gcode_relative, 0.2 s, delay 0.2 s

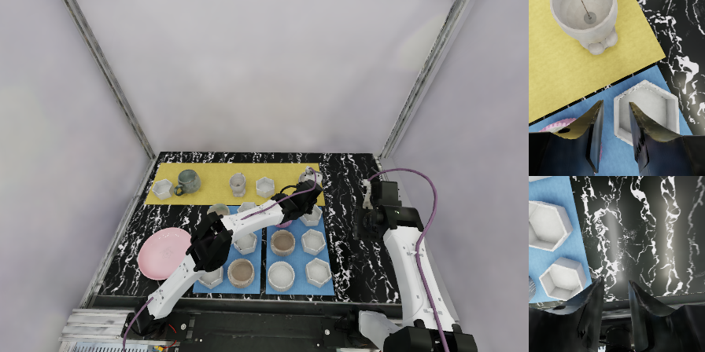R 238 -329 183, 45 -5 -89, -9 -100 1, 24. L 430 -179 85, 75 -32 -58, -41 -91 -3, 24. Camera -121 -54 885, 65 4 -76, 4 -100 -2

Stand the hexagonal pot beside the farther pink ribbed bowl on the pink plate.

T1 G91 G1 X0.0 Y0.0 Z0.0 A0.0 B0.0 C0.0 S23.9
T2 G91 G1 X0.1 Y1.6 Z-9.6 A-0.5 B-0.1 C0.1 S23.8
